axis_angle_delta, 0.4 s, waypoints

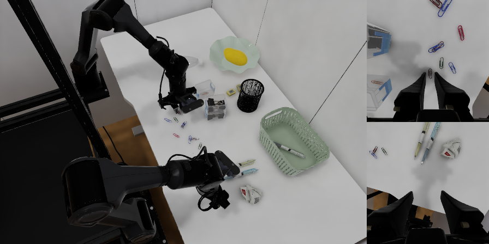R 206 -296 108, 14 10 -99, 31 -95 -5, 63. L 264 60 23, 0 0 -100, -99 -10 0, 19. Camera 38 -514 883, 21 50 -84, 92 -40 -1

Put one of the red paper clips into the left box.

right position: 0.0 0.0 0.0; rotation: -0.77 -0.29 0.57 0.1; gripper: 6.4
left position: -0.1 0.1 -1.5; rotation: 0.70 0.70 0.13 0.7; gripper: 1.9
